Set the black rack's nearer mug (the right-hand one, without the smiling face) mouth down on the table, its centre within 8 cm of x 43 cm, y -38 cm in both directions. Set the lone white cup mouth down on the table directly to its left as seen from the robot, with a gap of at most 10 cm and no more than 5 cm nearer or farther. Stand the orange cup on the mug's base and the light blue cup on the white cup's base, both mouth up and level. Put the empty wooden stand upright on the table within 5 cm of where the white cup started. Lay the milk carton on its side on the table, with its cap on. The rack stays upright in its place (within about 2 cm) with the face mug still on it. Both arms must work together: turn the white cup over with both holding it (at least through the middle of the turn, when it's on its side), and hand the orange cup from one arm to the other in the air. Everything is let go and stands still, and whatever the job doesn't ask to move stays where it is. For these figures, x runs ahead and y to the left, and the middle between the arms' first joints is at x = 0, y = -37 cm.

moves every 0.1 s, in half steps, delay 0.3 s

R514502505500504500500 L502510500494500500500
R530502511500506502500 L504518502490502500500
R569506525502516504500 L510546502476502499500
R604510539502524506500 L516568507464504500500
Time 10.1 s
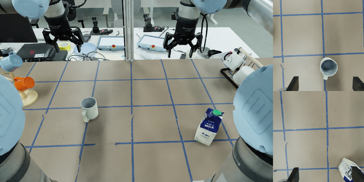C542 R548602413498600500600502504088 L430599416500599514600499503088

R648514555504534508500 L524600507446506502500
R681520564506540508500 L528624509434508501500
R703526573506544510500 L532642509426510503500
R717532578508546510500 L534654510422510502500
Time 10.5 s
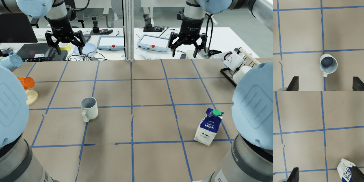C542 R556603416497600500600503497088 L431605416501600503600499502088

R723542580508544510500 L534660510422510502500
R727550580508544510500 L534664510422512504500
R727556580508542508500 L532664509424512505500
R727562578510540508500 L532666509424512505500
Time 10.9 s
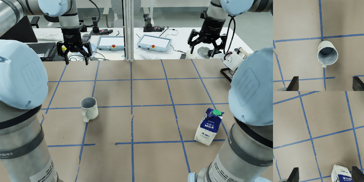C542 R577605424493600503598507481088 L434620417500597476600500498088

R725568578510536508500 L530654509432512505500
R723570580510534508500 L526644509438510505500
R721576578510530508500 L522614507450508504500
R719582578510528506500 L516590505462506504500
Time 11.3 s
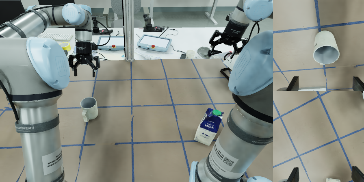C542 R608613435490599508592513463088 L438642419496582443600500493088

R717588578512526507500 L512558503476504503500
R717592578512524507500 L506536502486502501500
R701590571512522505500 L504520500492502502500
R685588566510518504500 L502510500
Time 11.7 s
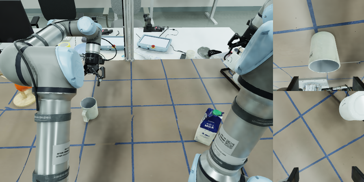C542 R634622445488598514586517452088 L441655420492569428599500490088

R648572553508514504500 L502506500
R614558541506510502500
R575538525504506502500
R545522516
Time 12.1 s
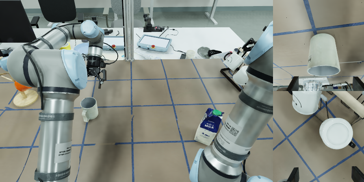C542 R657633454487597519581521445088 L441657420492567426599500489088

R526512509
R514506505
R508502502
R504502502
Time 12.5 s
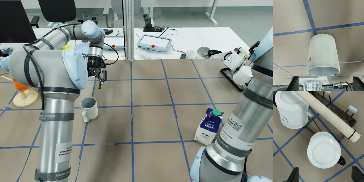C542 R666637456487597521579523444088 L441658420491567426599500489088

hold
hold
hold
R502508504 L498506494
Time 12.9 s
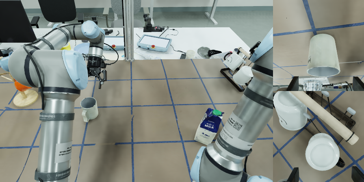C542 R666638457487597521579523444088 L441658420491567426599500489088

R500516508 L499512486
R497536514 L496528466
R495554518498502498500 L494542450
R491576522 L491558434
R489588522 L490568421
R487592521 L490568421
R487590519 L491566424
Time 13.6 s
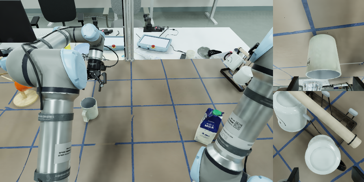C542 R666642459487597521579523443088 L441662415491566426599500489088

R489580516 L493554434
R489570514 L492546446
R492554510 L494534460
R494540508 L495524470
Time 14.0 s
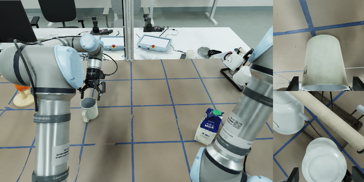C542 R665652461488597521579522443088 L440670407491566426599500489088

R496526504 L497514482
R498516502 L499506488
R498508500500500500460 L498502496500500498460
R498504500500500500460 L498498500500500498460
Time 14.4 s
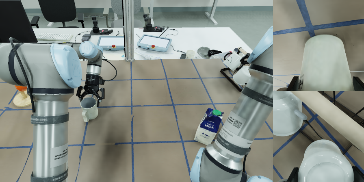C542 R664659463488597521579522443088 L439675401491566426599500489088

R498502498500500500460 L498496500500500498460
L500496500
R500496498500500500460 L500490500502500500460
R500490496500500500460 L500482500502500500460
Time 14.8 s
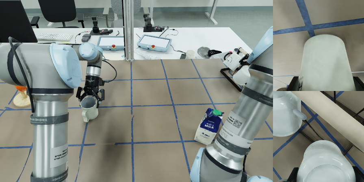C542 R664660463488597521579522443085 L439675401491566426599500489081

R502470492500500500460 L500462500502500498460
R505452488 L500444498
R509416482 L498416494508508492490
R513388479 L496394490515512487490
